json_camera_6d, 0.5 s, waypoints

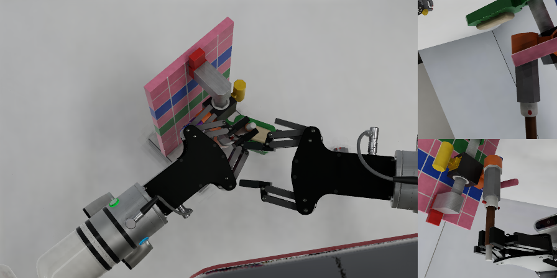R 50 28 529, -95 -8 29, -10 99 -6, 32. L 42 -10 592, 77 -60 24, -60 -80 -6, 10. Camera 831, 0 -36 -93
{"right": {"position": [0.050, 0.028, 0.529], "rotation": [0.284, 0.086, 0.955, -0.103, 0.993, -0.059], "gripper": 0.032}, "left": {"position": [0.042, -0.010, 0.592], "rotation": [-0.223, 0.095, 0.970, -0.600, -0.798, -0.060], "gripper": 0.010}}

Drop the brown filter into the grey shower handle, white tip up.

{"right": {"position": [0.050, 0.028, 0.529], "rotation": [0.283, 0.086, 0.955, -0.101, 0.993, -0.059], "gripper": 0.033}, "left": {"position": [0.041, -0.009, 0.595], "rotation": [-0.222, 0.095, 0.970, -0.600, -0.798, -0.059], "gripper": 0.000}}
